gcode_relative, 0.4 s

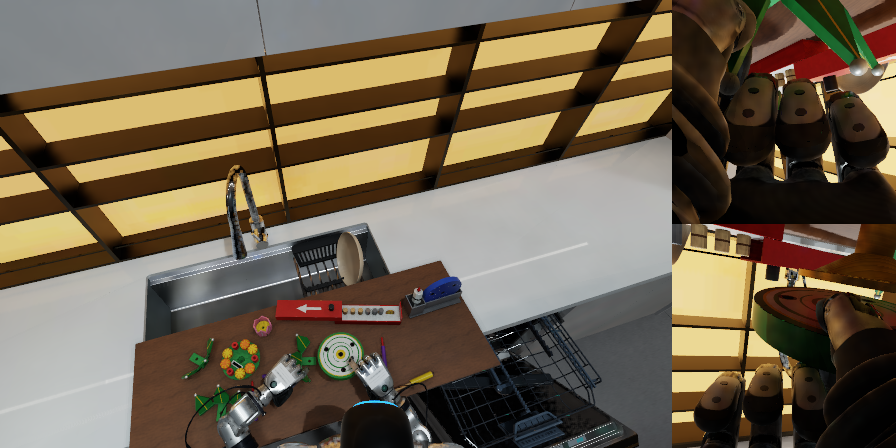R 235 21 91, 58 60 -55, -38 -40 -84, 23, tips 14 -91 142, 10 -124 142, 12 -90 92, 28 -90 92, 44 -95 87. L 215 170 61, 37 -25 -89, 57 -70 43, 4, tips -4 105 130, -7 119 129, 0 97 84, 14 99 85, 28 102 82. Camera -56 61 1038, 63 1 -78, 1 -100 -1

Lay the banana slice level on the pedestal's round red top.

T1 G91 G1 X-3.1 Y2.3 Z-7.5 A-0.5 B-0.2 C0.2 S0.0
T2 G91 G1 X0.0 Y0.0 Z0.0 A0.0 B0.0 C0.0 S0.0
